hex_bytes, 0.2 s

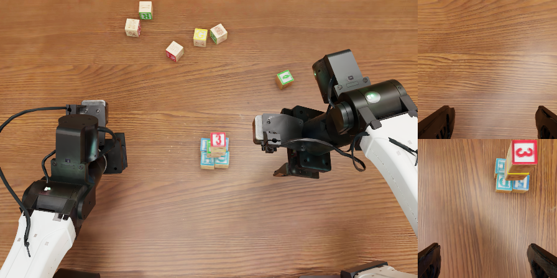R 127 721 211, -48 88 -2, -1 2 100, 69. L -200 774 257, -1 76 65, 100 0 2, 58. Camera 893, 0 95 31, 100 0 0

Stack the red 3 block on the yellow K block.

7D07E47CD80080080049280080080080080080065D
